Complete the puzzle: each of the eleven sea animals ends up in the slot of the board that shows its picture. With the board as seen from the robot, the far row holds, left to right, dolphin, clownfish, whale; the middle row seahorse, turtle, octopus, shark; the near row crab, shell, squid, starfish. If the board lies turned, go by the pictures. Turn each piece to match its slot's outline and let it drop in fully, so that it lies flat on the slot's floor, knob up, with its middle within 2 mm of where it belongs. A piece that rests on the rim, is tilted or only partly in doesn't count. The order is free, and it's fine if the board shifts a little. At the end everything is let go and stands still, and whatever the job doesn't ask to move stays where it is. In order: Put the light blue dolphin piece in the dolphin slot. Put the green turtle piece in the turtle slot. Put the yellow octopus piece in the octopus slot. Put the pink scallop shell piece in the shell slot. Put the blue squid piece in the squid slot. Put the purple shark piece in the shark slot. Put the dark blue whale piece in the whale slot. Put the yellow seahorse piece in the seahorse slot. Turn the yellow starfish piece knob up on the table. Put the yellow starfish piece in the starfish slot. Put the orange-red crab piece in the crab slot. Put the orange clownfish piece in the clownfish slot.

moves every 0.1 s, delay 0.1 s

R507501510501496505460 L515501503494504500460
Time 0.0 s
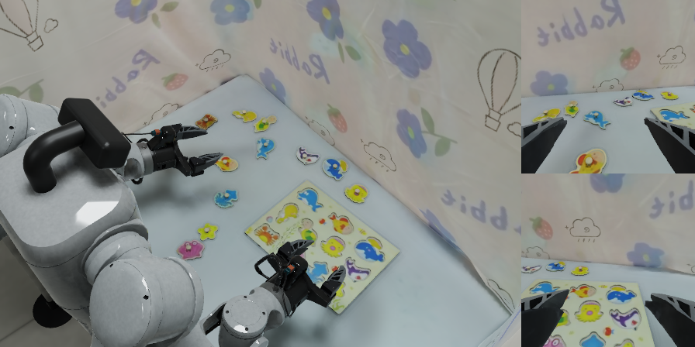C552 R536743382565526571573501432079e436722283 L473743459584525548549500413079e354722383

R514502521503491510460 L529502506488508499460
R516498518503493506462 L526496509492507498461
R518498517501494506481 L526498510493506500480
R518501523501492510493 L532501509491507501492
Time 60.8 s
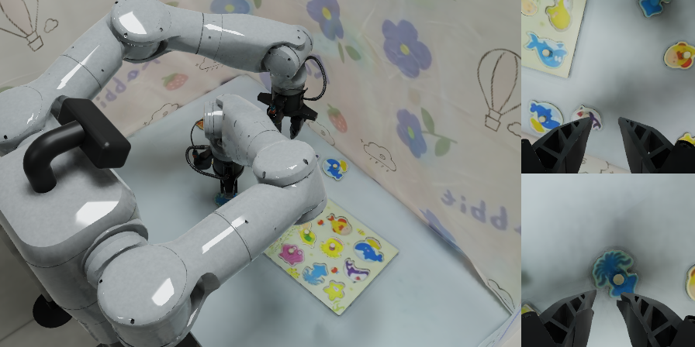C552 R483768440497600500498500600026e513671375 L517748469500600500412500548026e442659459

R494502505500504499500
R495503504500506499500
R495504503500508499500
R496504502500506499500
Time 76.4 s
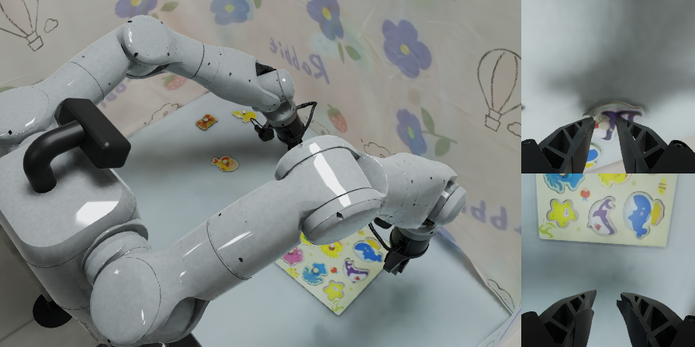C552 R573747377500600501567500574026e522633343 L531775475536593502493500600020e441672460

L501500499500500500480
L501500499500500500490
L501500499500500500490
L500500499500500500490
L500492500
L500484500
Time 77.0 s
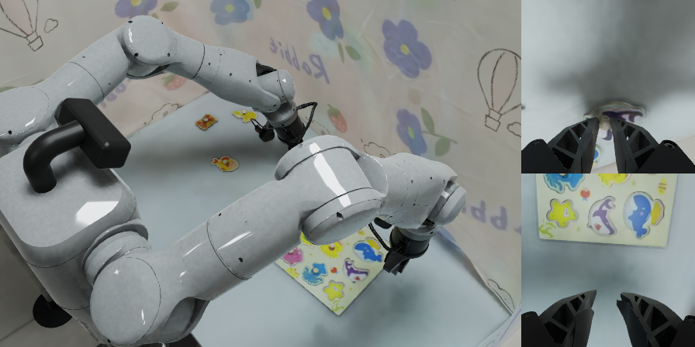C552 R573747377500600501567500574026e522633343 L531775474535593502493500600011e441670460

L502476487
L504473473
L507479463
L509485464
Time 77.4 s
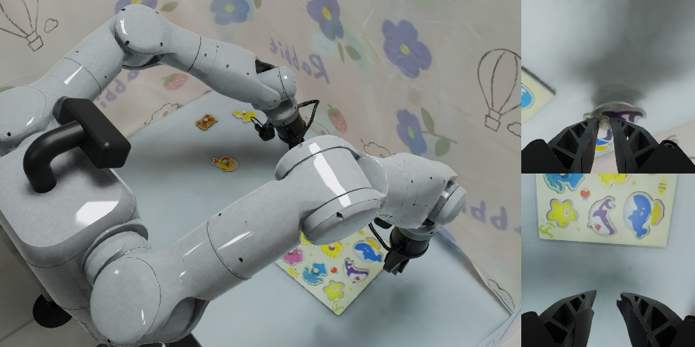C552 R573747377500600501567500574026e522633343 L531767468535593503492500600011e439666461

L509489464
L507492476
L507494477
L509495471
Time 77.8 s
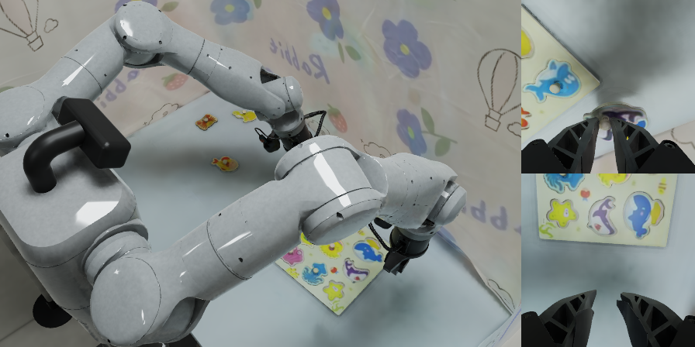C552 R573747377500600501567500574026e522633343 L534764455535594503492500600011e442664459

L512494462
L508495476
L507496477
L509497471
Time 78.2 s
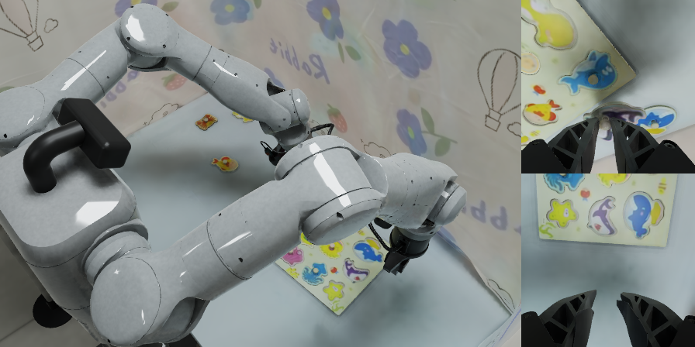C552 R573747377500600501567500574026e522633343 L537762444535593503492500600011e446663456

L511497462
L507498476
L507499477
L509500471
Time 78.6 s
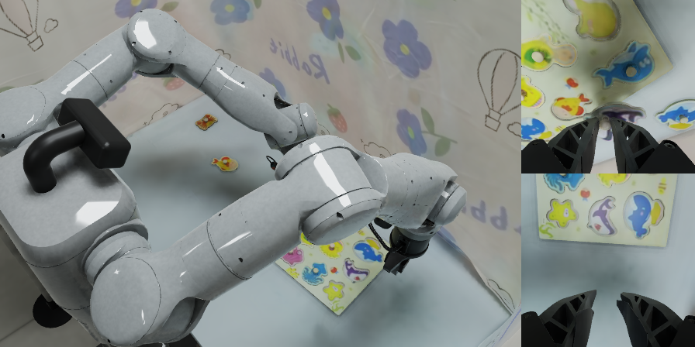C552 R573747377500600501567500574026e522633343 L540762433536593503493500600011e449664453

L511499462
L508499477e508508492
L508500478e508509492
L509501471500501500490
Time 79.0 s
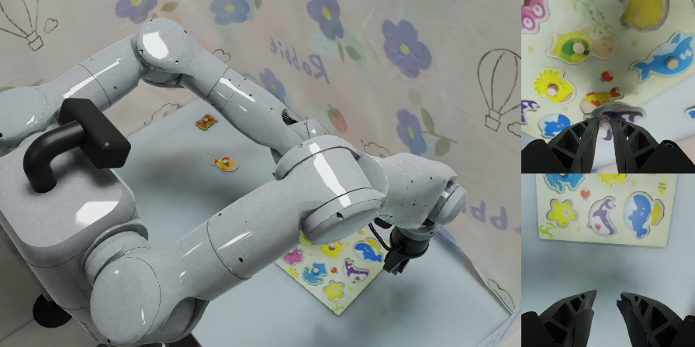C552 R573747377500600501567500574026e522633343 L544762422536593503493500600011e455666447

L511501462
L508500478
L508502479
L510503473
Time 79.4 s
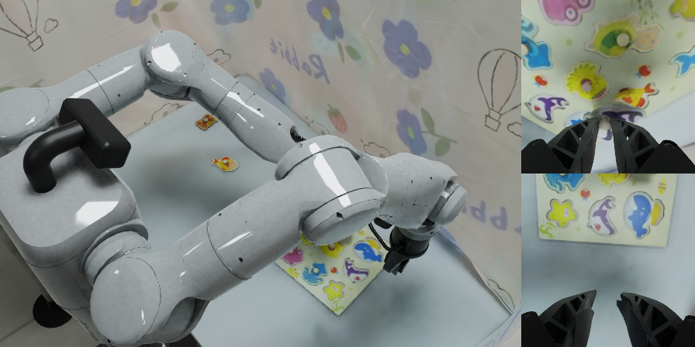C552 R573747377500600501567500574026e522633343 L547763410536593503494499600011e460669441

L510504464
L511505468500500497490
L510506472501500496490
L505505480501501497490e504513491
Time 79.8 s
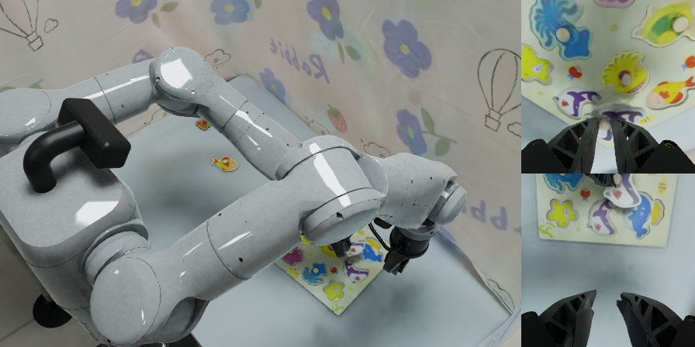C552 R573747377500600501567500574026e522633343 L551765396538592503494499600011e464672434

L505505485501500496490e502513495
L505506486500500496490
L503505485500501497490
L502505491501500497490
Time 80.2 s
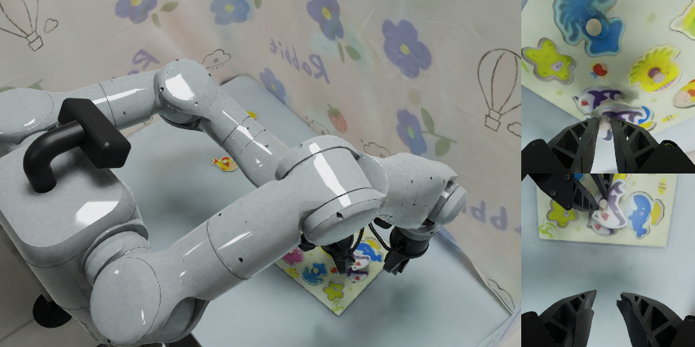C552 R573747377500600501567500574026e522633343 L553767391543590503495499600011e465676431

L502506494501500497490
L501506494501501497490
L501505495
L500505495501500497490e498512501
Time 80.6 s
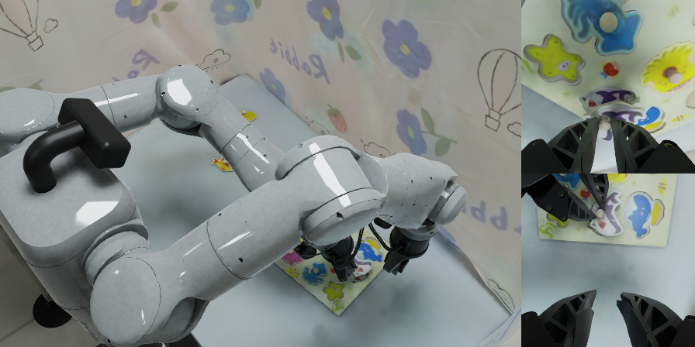C552 R573747377500600501567500574026e522633343 L554769389547588505495497600011e465678429

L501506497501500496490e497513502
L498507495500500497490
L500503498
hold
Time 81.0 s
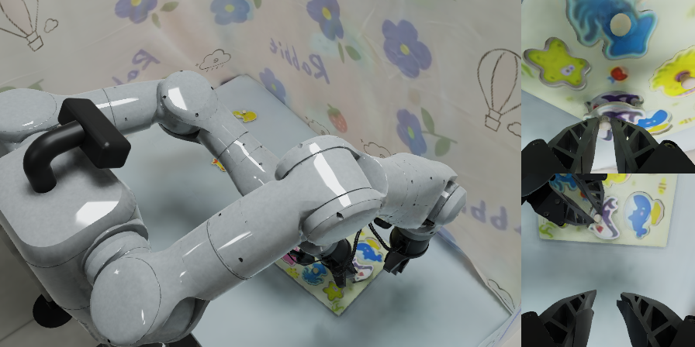C552 R573747377500600501567500574026e522633343 L554771387551586506495496600011e465681429

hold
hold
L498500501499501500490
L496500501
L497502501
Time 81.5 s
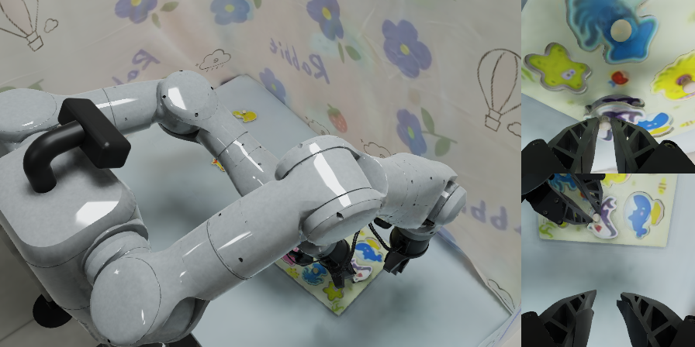C552 R573747377500600501567500574026e522633343 L554771387551586505496497600011e464682430

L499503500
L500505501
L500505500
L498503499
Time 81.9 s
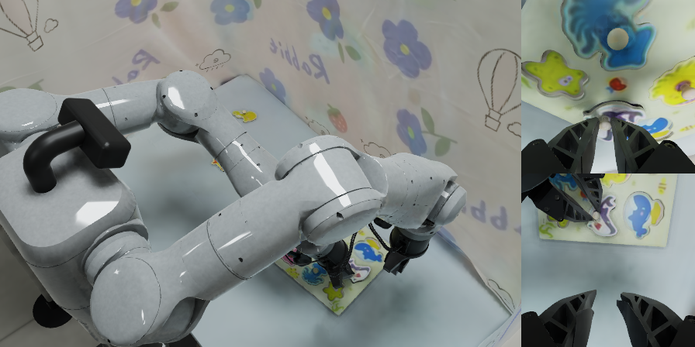C552 R573747377500600501567500574026e522633343 L553773388551586505496497600011e464683431

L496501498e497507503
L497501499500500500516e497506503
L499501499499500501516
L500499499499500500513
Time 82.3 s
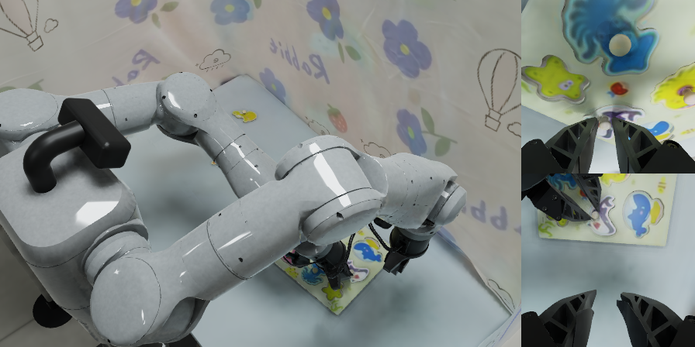C552 R573747377500600501567500574026e522633343 L552774388551586505496496600024e463684431

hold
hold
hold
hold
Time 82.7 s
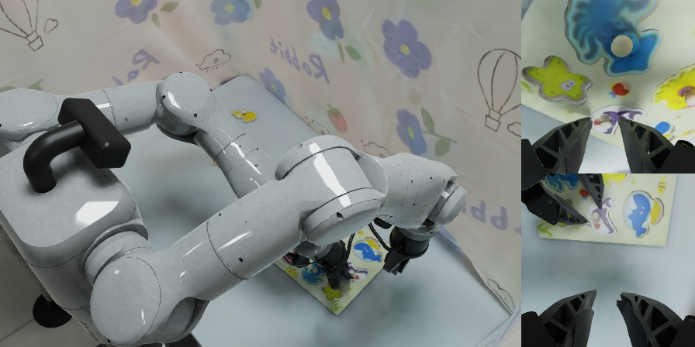C552 R573747377500600501567500574026e522633343 L552773387551586505496497600026e463684432

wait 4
L500494500499500500500
L500487500497500500500
L496482513497494502500
L490480524499487505500
L493485520500490504500
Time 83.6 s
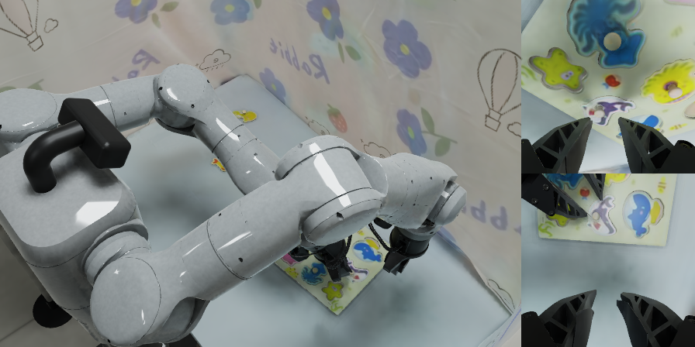C552 R573748377500600501567500574026e521633344 L549767393547588507486500599026e462681436

R499501503499495499500 L493488519499492503500
R498501506498490497500 L488490528499490504500
R496502509497488497500 L488488533500489503500
R497501506498493499500 L493492519500494502500
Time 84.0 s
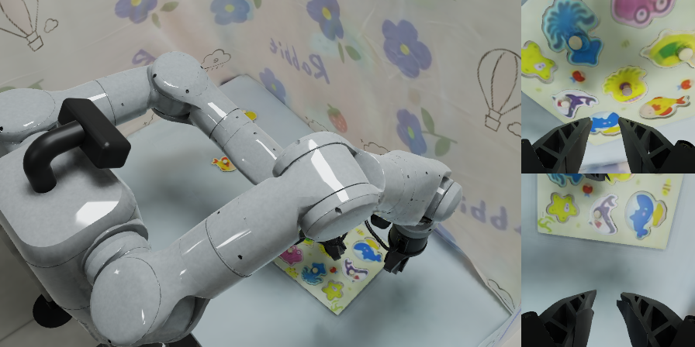C552 R573748378502600499561500580026e521633345 L546764401542590511474500597026e459679440

R498501507499493499500 L492493519499494502500e492502511
R498501509499489497500 L488493527499490504500e489502515
R496502512498488497500 L486493533498488504500
R496501507499493499500 L492495518499494502500
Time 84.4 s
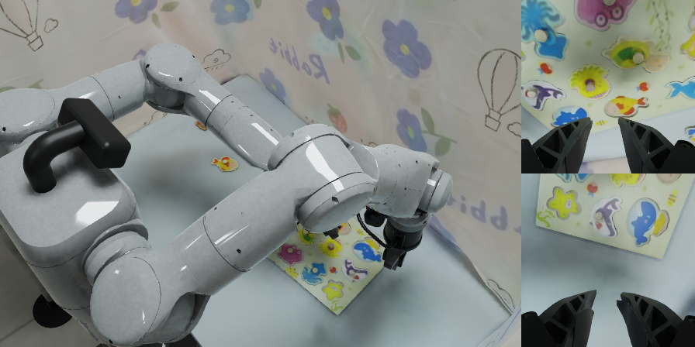C552 R572748381506600497548500588026e519632349 L541760413535592515460500592026e455678446

R497501509499492498500 L492494520499494502500
R497502511498489497500 L487493526498491504500
R495502514499488497500 L487491535499488504500
R496502508499493498500 L493494520499493502500
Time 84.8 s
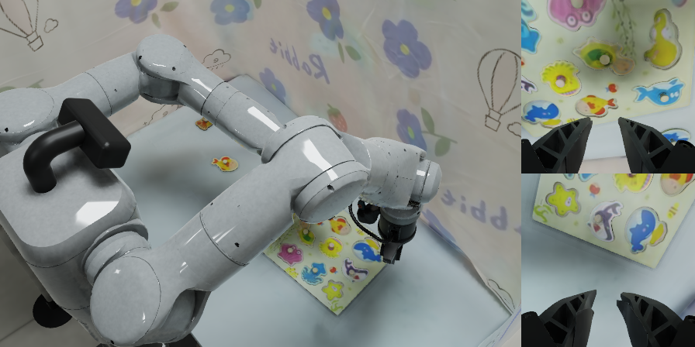C552 R571749386511599497536499593026e517632352 L536758424529594517449500586026e451677451

R496502508499493498500 L492494520499493501500
R497502512499489497500 L488494527498491503500
R494503514499487498500 L487492534498489504500
R495502508499492499500 L492494522499493502500
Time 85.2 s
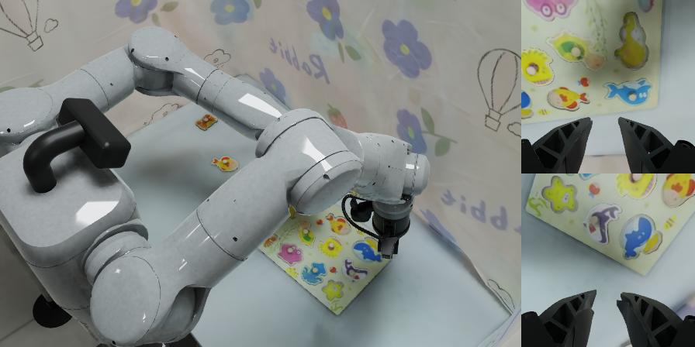C552 R571749389514599497526499597026e516632354 L533756432524595517441500581026e447675455

R496502508499493498500 L492494522499493501500
R497502512499490497500 L488494527498490503500
R495503514499488497500 L487493534497488503500
R495503508500492498500 L493495521498493502500
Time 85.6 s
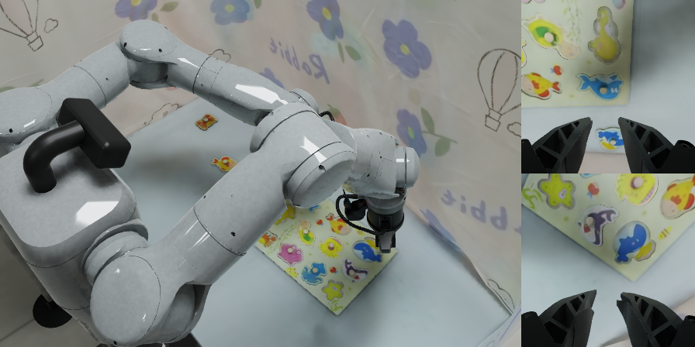C552 R570750394519598498511500599026e514632357 L528753444518597517429501571026e443673458

R495503508500492498500 L492495522499493502500e494490505
R496502512500489497500 L488494527497490503500e492488506
R495502514500488497500 L487493535498488503500
R494502516500486496500 L487494533497486503500
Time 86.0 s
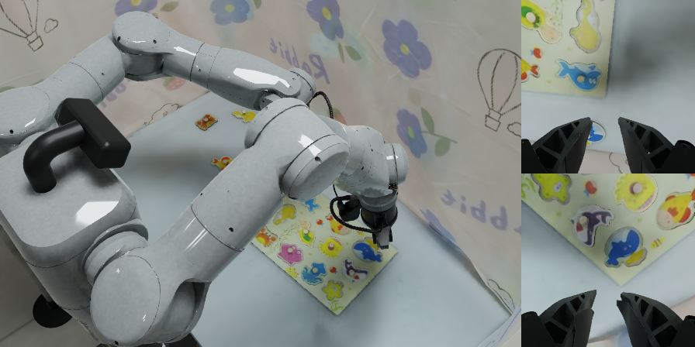C552 R568751398523597501497499600026e512632360 L523751454512598515421500561026e440671461

R494503519500483495500 L487494531495484503500
R493504520500482495500 L489494529495483503500
R493504520501482495500 L491495524495482503500e500492500
R492505520501482496500 L493497517494482503500e503491498
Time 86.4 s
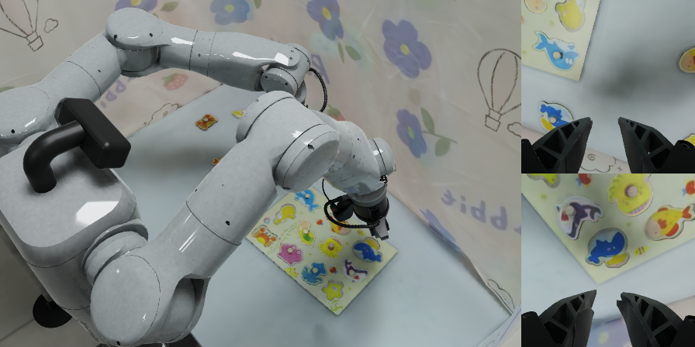C552 R566752406529595509472499596026e510632363 L518749464504600508408501540026e438670462

R492505519501483496500 L494497518496483502500
R493505519502483495500 L495498514495483502500
R492505519502482496500 L496499510494483502500
R492506520502482496500 L498500505496490501500
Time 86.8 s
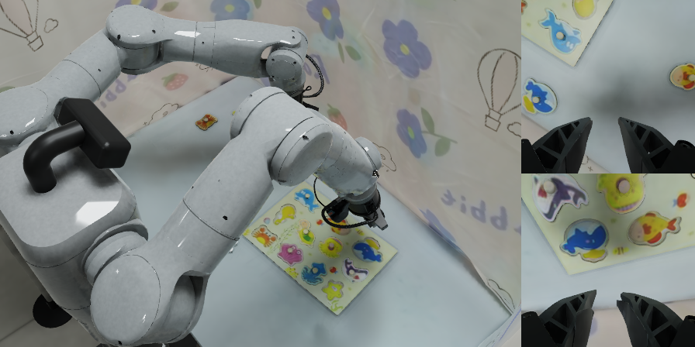C552 R564754415531593520448499585026e508633366 L517747470501600501401500515026e438668462

R494506521502483496500 Le502491498
R492507522502483496500 Le503488498
R493506525503482496500 L498500504
R491508528503482497500 L499501502
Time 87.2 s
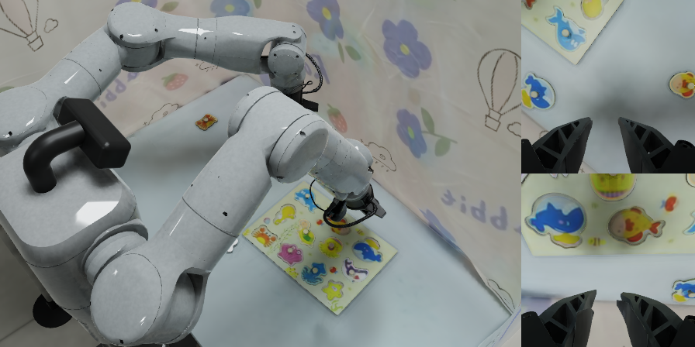C552 R561756425530590533427499568026e507636369 L516747470500600500401501513026e439666461

R492509531503484497500
R494506520502490498500
R493506521502493498500 Le503490497
R492508529502491498500 Le503488497
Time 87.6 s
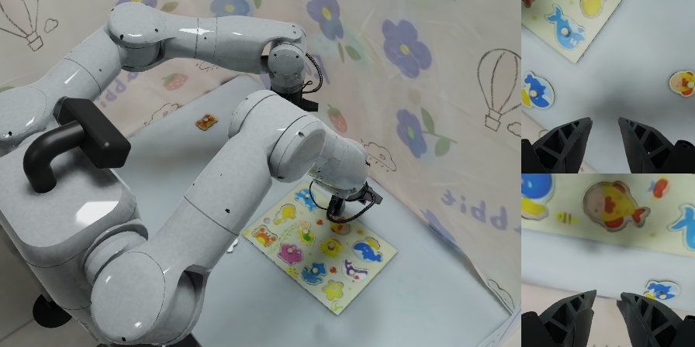C552 R559758435527587541417500556026e507641373 L517748469501600498401501513026e439666461

R489510534502490499500 L499498504
R489510533501494500500
R489511534500496500500
R490510531
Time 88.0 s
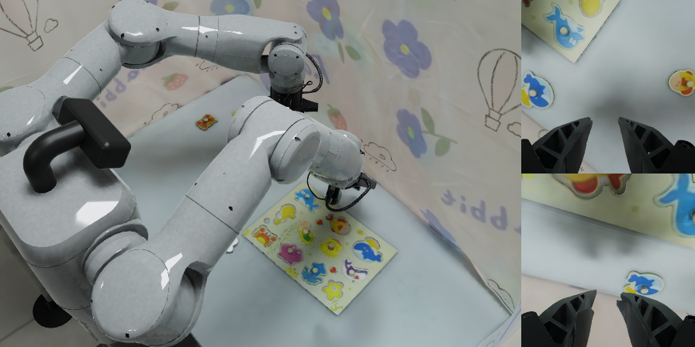C552 R555762449524586545412500547026e506648377 L516748470500600500401500513026e440664461

R491510528501498500500e503521505
R491509525e504520503 Le503490497
R493507518501499501500 Le503490497
R495506514500498500500 L499500503
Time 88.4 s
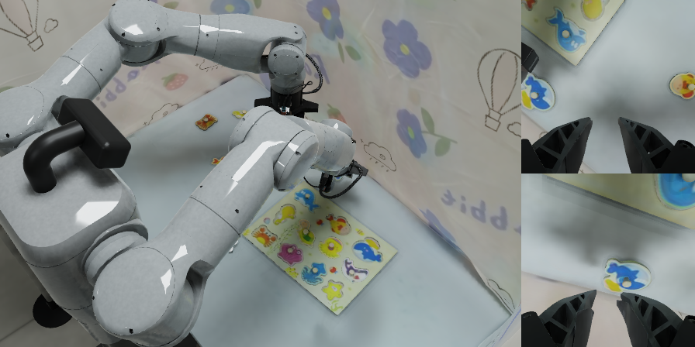C552 R553765459524585546411500546026e506655379 L516747470500600500401500513026e440662460

R495507514500497500500
R495506513
R496506509500498500500
R497505507e504510498
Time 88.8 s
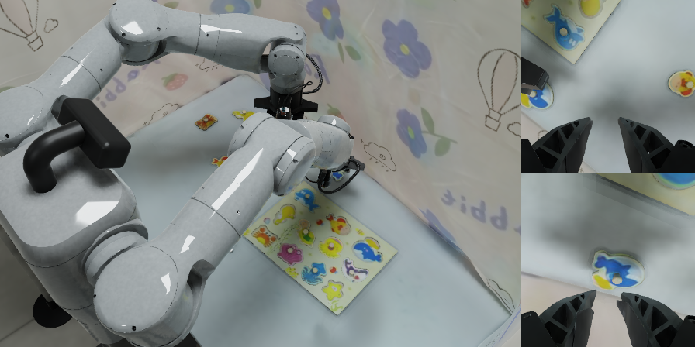C552 R552766464522585547410499544026e506660380 L516748470500600500401500513026e440661460

R497505506500498500500e505510498 Le502492497
R498504506 Le503492497
R498505504500498500500 L499499503
R498506505
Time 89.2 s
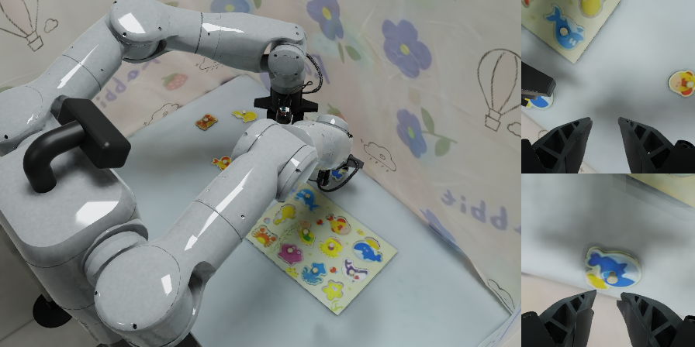C552 R552768466522585548409500542026e507663380 L516748470500600500401500513026e441660459

R499506504
R499503501
R498502499e503501498
R498501500
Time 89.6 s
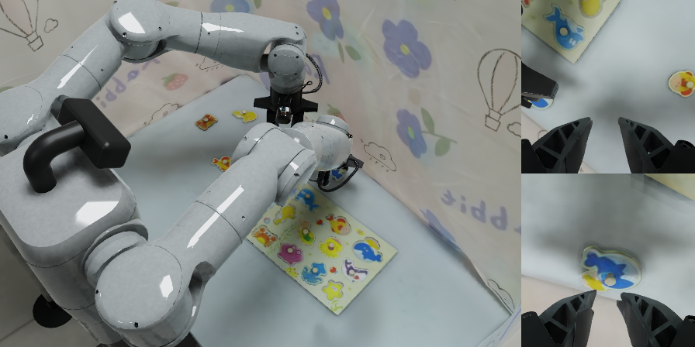C552 R551769467522585548409500541026e507666380 L516748470500600500401500513026e441660459

hold
hold
hold
hold
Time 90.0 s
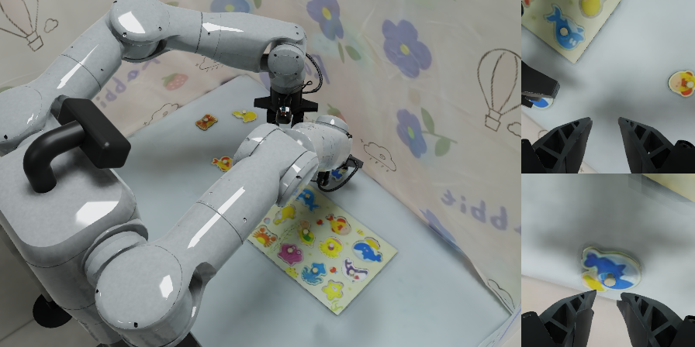C552 R551769467521585548409500541026e507666380 L516748470500600500401500513026e441659459

hold
R499507500
R499514500500499500500
R499514500500499500494
R500510500500500500494
R500505501
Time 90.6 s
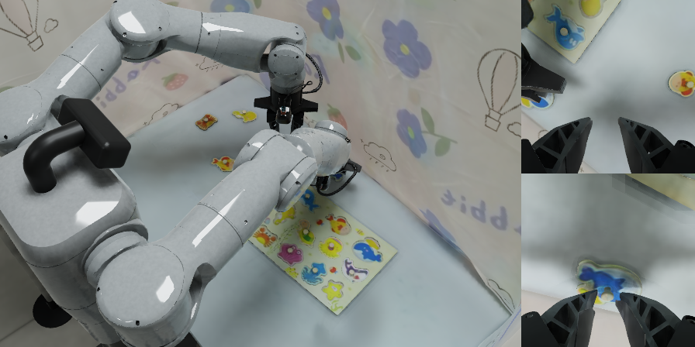C552 R551774467521585548408500540021e507670380 L516748470500600500401500513026e441659459

R500503500
R501501500500500499480
R501500500500500499480
R501500500500500500490
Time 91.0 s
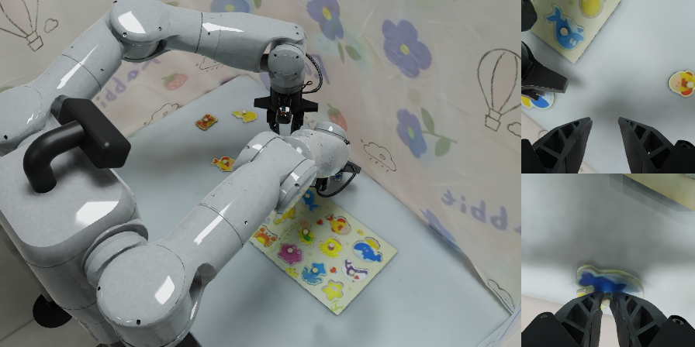C552 R551775467521585548409500540011e507671380 L516748470500600500401500513026e441659459

R501500500500500500491
R501500500500500500491
R499492498
R497484497
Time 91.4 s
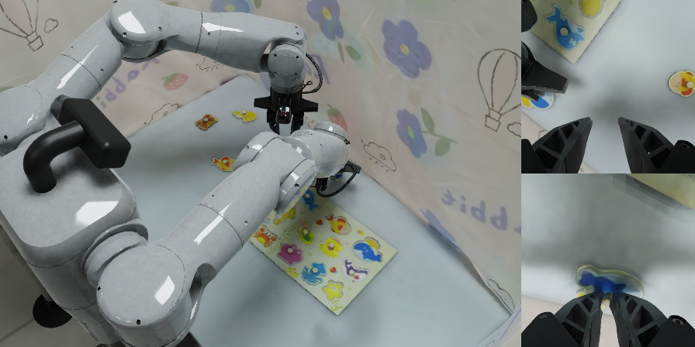C552 R550774466521585548408500540011e508668379 L516748470500600500401500513026e441659459

R500476486e511466489
R502473474501500500491e514458482
R505479468
R508486466501499500491
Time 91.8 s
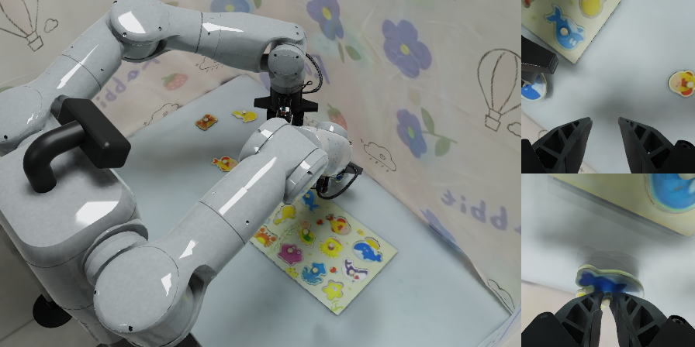C552 R550766458521585549408500540011e511657375 L516748470500600500401500513026e441659459

R509491464
R506494478
R506495479500499500491
R508496471
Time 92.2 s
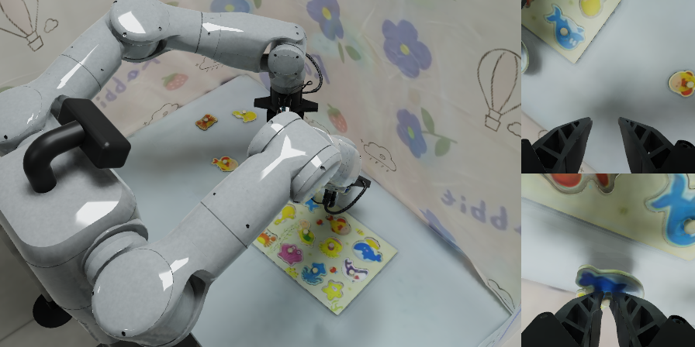C552 R552764447520585550407500537011e514649369 L516748470500600500401500513026e441659459

R512496463499499500491
R507497478
R507498479500497500491
R508499471501495500491
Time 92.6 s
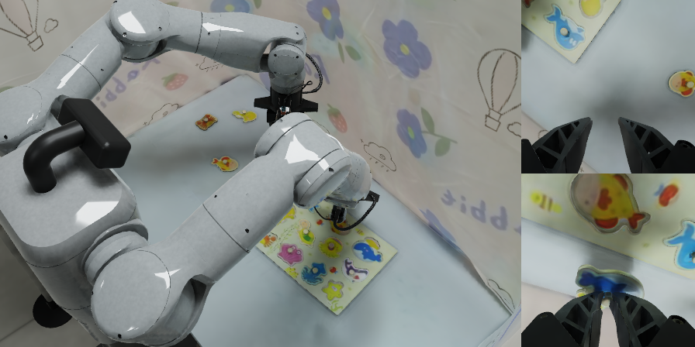C552 R555763436518585550406500534011e517644364 L516748470500600500401500513026e441659459

R512500463500496500491
R507499477
R508500478500496500491
R508502472501491500491
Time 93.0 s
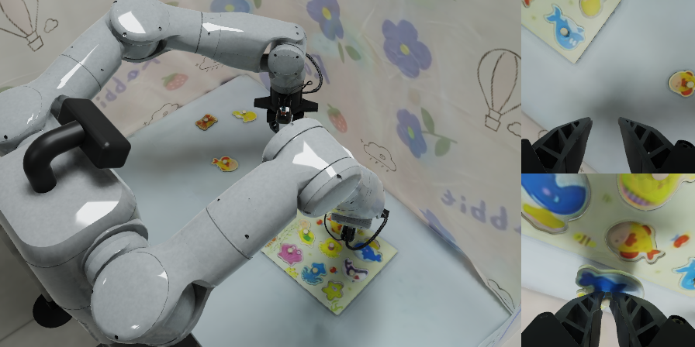C552 R558763425514585551404500527011e519643359 L516748470500600500401500513026e441659459

R512503466500493500491
R510504469498491500491
R509504474496489500491
R509504481497493500491
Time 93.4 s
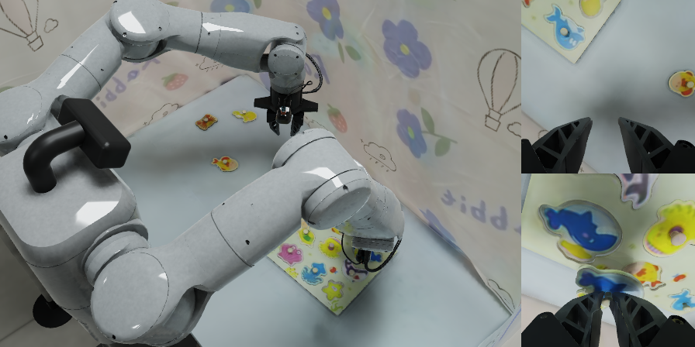C552 R560765414507586551401500514011e522643355 L516748470500600500401500513026e441659459

R507505485498493500491
R504506486497491500491
R506505487497492500491e501506504
R504502494499496500491
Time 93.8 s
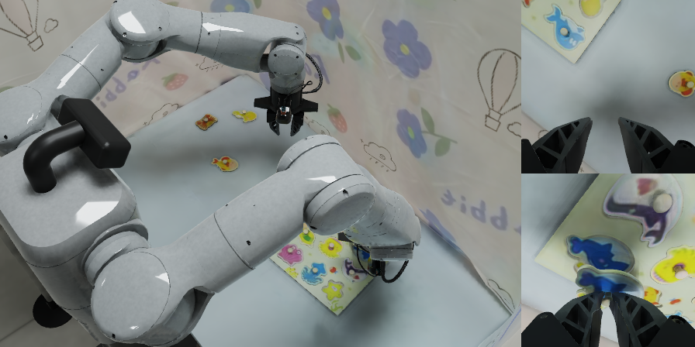C552 R563767407500588548400500501011e523645355 L516748470500600500401500513026e441659459

R503504495498495499491
R501505495497492499491
R502505495497492499491
R502503496498494500491
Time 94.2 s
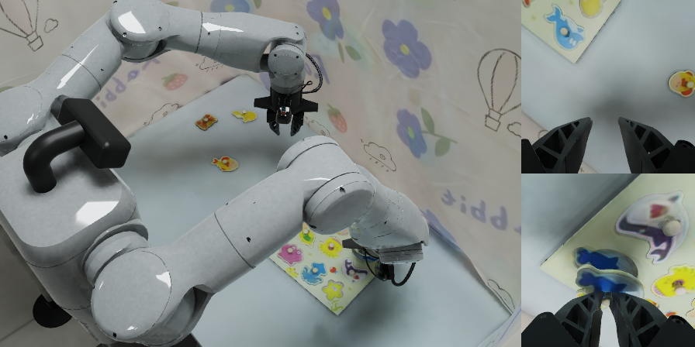C552 R563768405497590544400501491011e523647356 L516748470500600500401500513026e441659459

R501505497498492500491
R501507498497489499491
R501506499497491499491
R501502500498496499491
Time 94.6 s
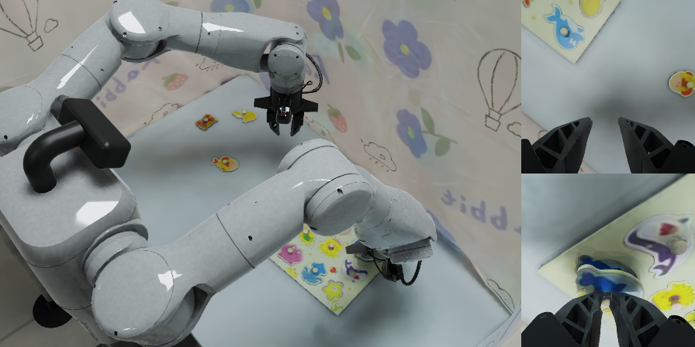C552 R564770404492591540402501479011e523650357 L516748470500600500401500513026e441659459

hold
hold
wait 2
R502500500
R503499501
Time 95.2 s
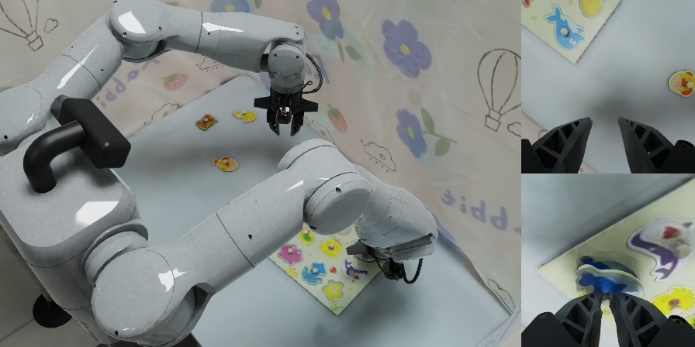C552 R564771404492592539403501478011e523650358 L516748470500600500401500513026e441659459

R501502501
R499505500
R499506500
R500505501
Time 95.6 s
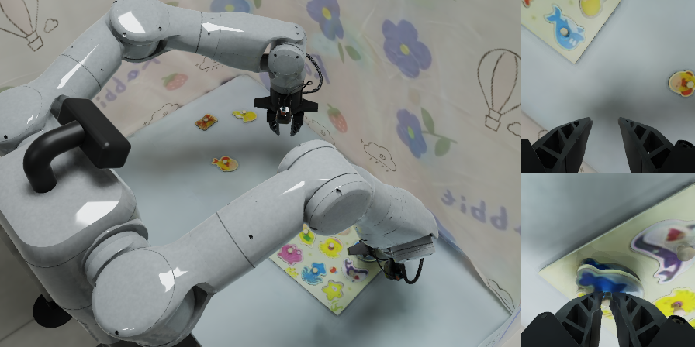C552 R564772403492592539403501478011e523651358 L516748470500600500401500513026e441659459

R499503503
R498502505
R499501505501500501517
R499500503501500501517
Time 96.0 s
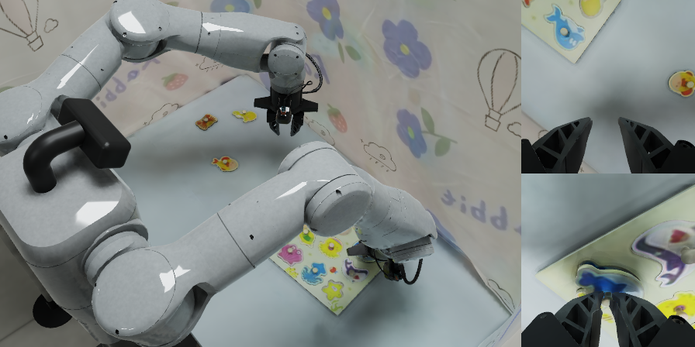C552 R564773404492592539403501477014e523652358 L516748470500600500401500513026e441659459

R499500501501500500512
hold
hold
hold
